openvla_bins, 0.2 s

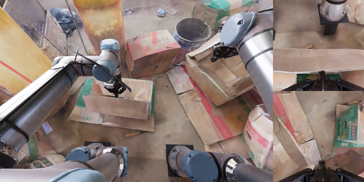R 384 -160 554, -13 28 95, -99 -11 -10, 0. L -121 28 677, -3 71 70, -99 -12 7, 1. Camera 945, -1 -42 -91

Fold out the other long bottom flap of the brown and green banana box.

128 128 128 128 128 128 0 127 135 122 128 128 128 1
